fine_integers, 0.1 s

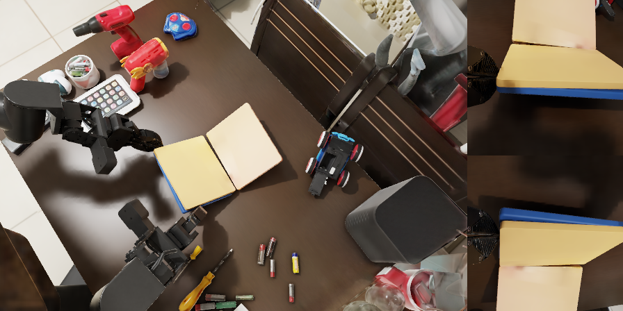R 300 -34 64, 61 26 -75, 79 -7 61, 0. L 320 191 62, 55 -36 -76, -79 7 -61, 0. Camera 268 -214 964, 20 26 -94, 79 -62 0
29997,-3365,6445,18911,19404,9436,0,32004,19052,6235,-17518,21339,-9807,0

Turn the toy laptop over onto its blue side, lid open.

29513,-2172,4903,20138,20052,7941,0,31319,17625,4815,-18646,22015,-8272,0
